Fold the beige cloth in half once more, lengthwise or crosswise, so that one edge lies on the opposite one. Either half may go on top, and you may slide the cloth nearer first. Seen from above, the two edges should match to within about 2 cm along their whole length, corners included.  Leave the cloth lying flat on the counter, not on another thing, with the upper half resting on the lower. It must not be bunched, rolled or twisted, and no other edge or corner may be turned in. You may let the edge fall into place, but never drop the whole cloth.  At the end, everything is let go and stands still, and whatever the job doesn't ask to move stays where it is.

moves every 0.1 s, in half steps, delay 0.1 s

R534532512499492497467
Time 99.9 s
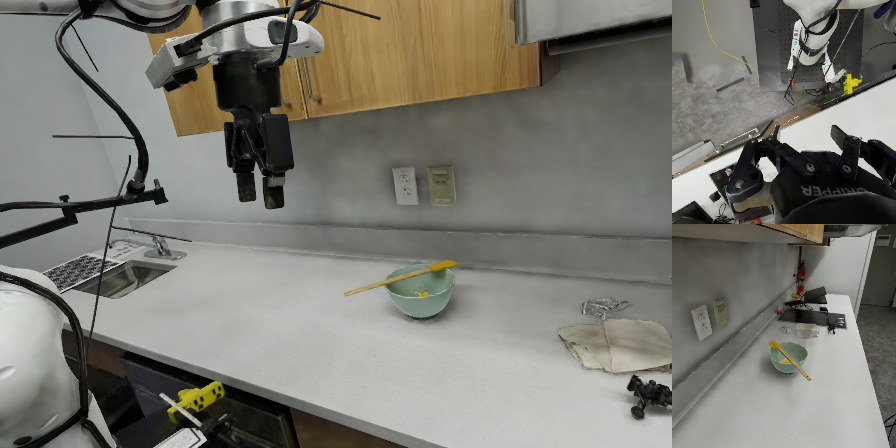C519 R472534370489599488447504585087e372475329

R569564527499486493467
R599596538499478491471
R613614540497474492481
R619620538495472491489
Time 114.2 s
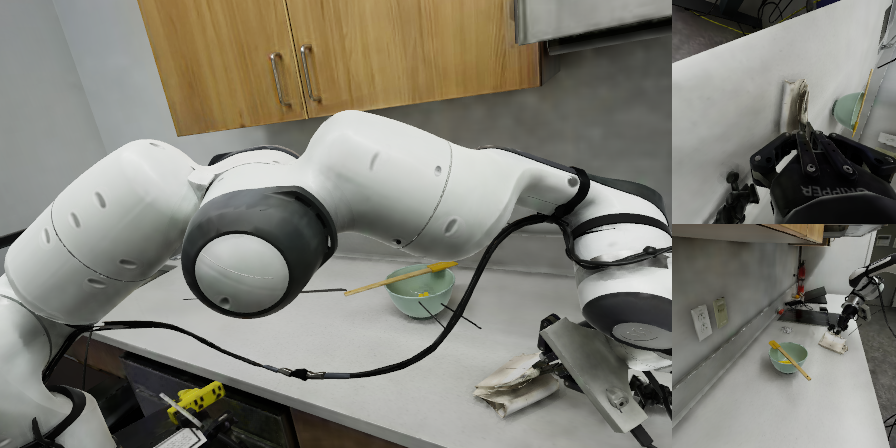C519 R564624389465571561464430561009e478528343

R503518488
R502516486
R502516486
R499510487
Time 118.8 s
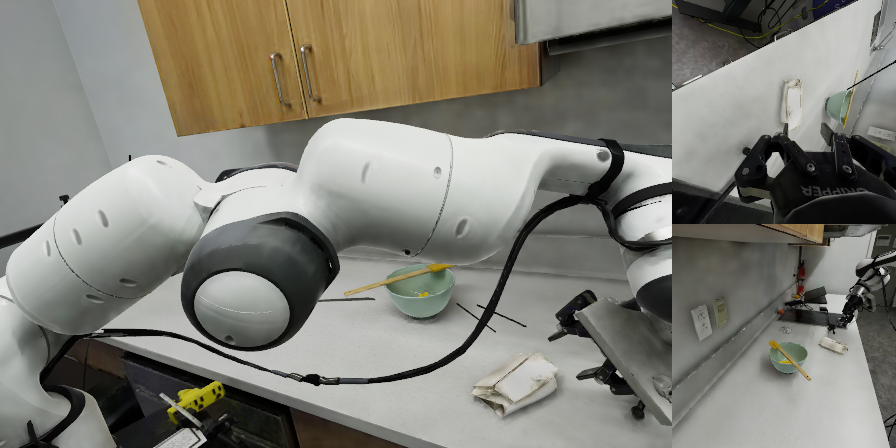C519 R569612380465570562466429561060e478532339

R496500505
R496500505
R496500505
R496500505
R496500505
R496498505
R496500505
R496500505
R497500503
R497500503
R497500503
R497500503
R497500503
R497500503
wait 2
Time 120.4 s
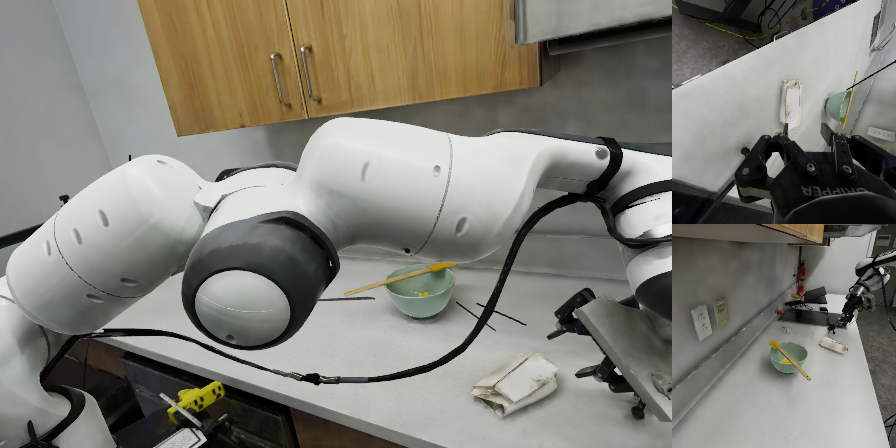C519 R569612380464570562465429561060e478532339

hold
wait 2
R501496498
hold
hold
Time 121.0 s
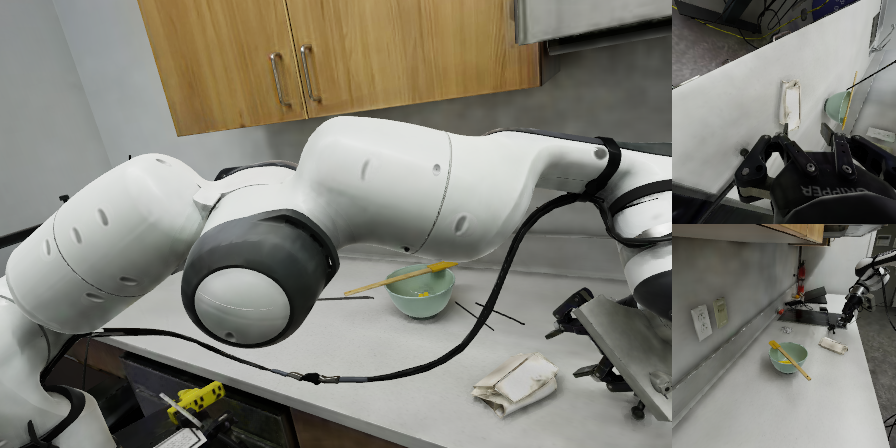C519 R568612381464570562465429561060e478532339

hold
R502502496
R502502496
R503502497
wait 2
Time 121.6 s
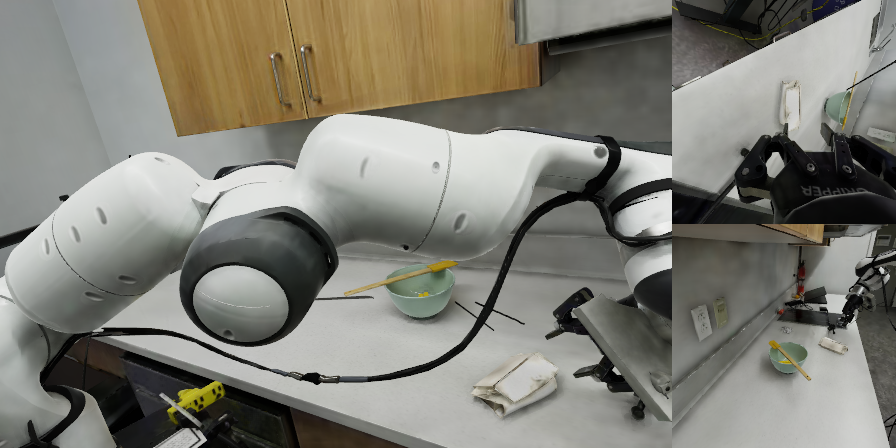C519 R568612380464570561466429561060e478531339

hold
hold
hold
hold
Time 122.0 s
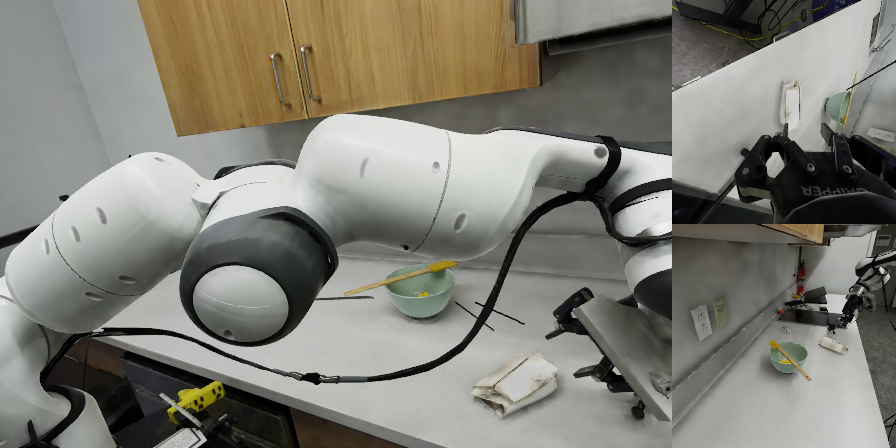C519 R568612380464570561466429561060e478531339

hold
hold
hold
hold
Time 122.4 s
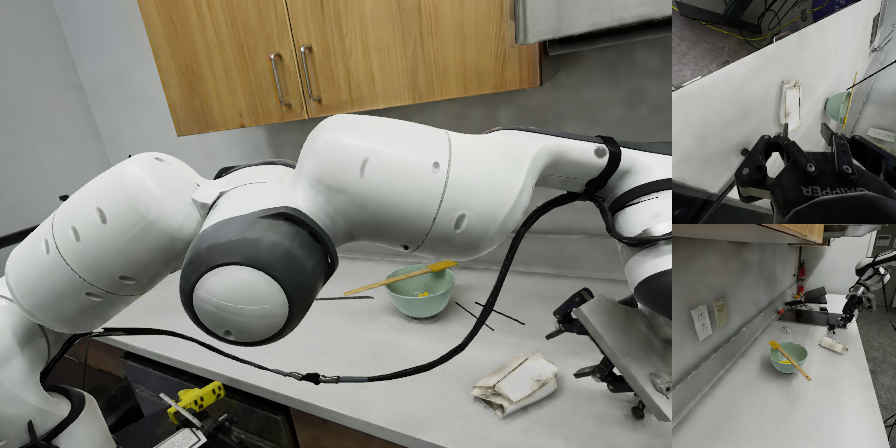C519 R568612380464570561466429561060e478531339

hold
hold
hold
hold
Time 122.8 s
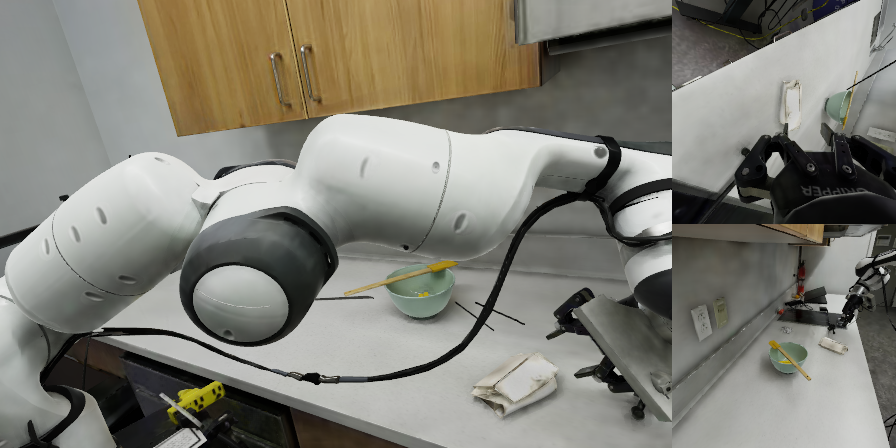C519 R569612380464570561466429561060e478531339

done
